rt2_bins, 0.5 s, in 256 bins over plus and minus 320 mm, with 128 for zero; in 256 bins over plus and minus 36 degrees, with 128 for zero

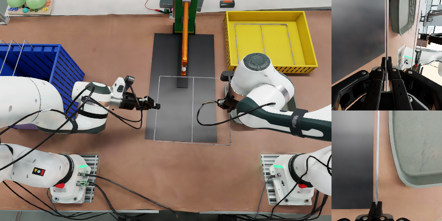R 247 -223 202, -5 -5 -100, -4 -100 5, 4. L 270 99 191, -1 -87 -50, -2 -50 87, 6. Camera -48 32 1041, 33 3 -94, 0 -100 -3

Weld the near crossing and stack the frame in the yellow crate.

0 128 128 128 128 128 128 255 128 128 128 128 128 128 255
